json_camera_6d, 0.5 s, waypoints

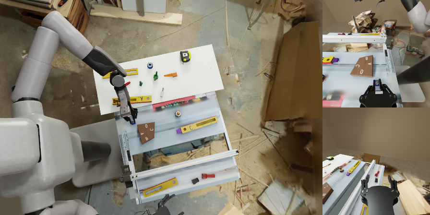R 64 410 861, 86 -39 33, 47 87 -18, 70. L -156 75 1111, 20 80 56, -96 27 -5, 13. Camera 1135, 0 -19 -98
{"right": {"position": [0.064, 0.410, 0.861], "rotation": [0.214, -0.308, -0.927, 0.466, 0.866, -0.180], "gripper": 0.070}, "left": {"position": [-0.156, 0.075, 1.111], "rotation": [0.197, 0.528, -0.826, -0.960, 0.273, -0.055], "gripper": 0.013}}

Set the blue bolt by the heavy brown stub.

{"right": {"position": [0.064, 0.410, 0.861], "rotation": [0.214, -0.308, -0.927, 0.466, 0.866, -0.180], "gripper": 0.070}, "left": {"position": [-0.156, 0.075, 1.112], "rotation": [0.197, 0.529, -0.825, -0.960, 0.273, -0.054], "gripper": 0.025}}
